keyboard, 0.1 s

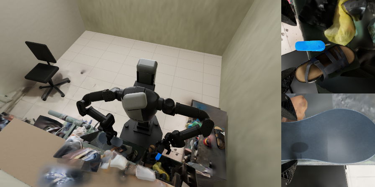R -284 1491 463, 8 98 -17, 42 12 90, 89. L 201 1426 348, -15 97 -19, -80 0 61, 92. Camera 1533, 0 81 59, 100 0 0

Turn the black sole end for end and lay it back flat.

R> a1 f5 s3 i1 x24
